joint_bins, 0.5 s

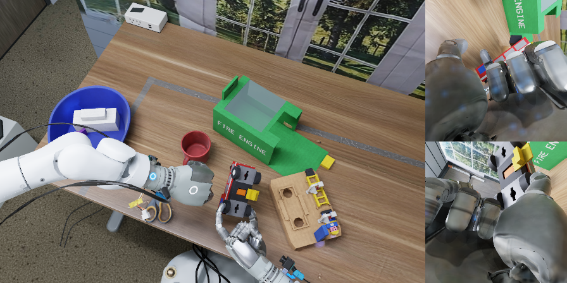R joints -10 -55 -114 -107 -151 -49 15, 385 42 143, 96 27 9, 28 -86 -43, 67, tips -66 -124 235, -63 -206 236, -23 -142 136, -2 -144 133, 17 -151 126. L joints 40 88 24 -134 64 -41 -3, 399 169 161, 59 18 -79, 31 -95 1, 24, tips -77 146 218, -76 178 219, -45 148 126, -24 150 123, -4 157 116. Camera 111 14 1034, 43 16 -89, 35 -94 0

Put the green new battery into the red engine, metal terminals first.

128 128 128 128 128 128 128 65 128 128 128 128 128 128 128 128 128 128 128 128 128 128 128 187 126 74 131 136 133 128 70 128 128 128 128 128 128 128 128 128 128 128 128 128 128 128
